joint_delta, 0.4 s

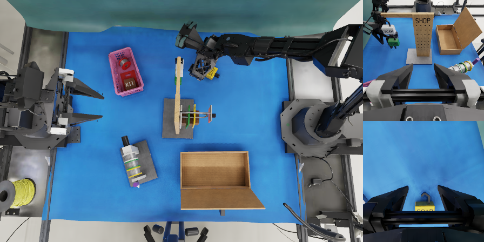R joints -28 18 20 -1 31 -1, 225 -73 34, 19 25 -95, 89 -46 6, 60. L joints 2 -57 62 -7 16 6, 0 196 250, -1 -90 -44, -100 0 0, 42. Camera -132 -15 771, 19 0 -98, 2 -100 1

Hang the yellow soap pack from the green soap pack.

R487523391520749489501 L500500500500500500499
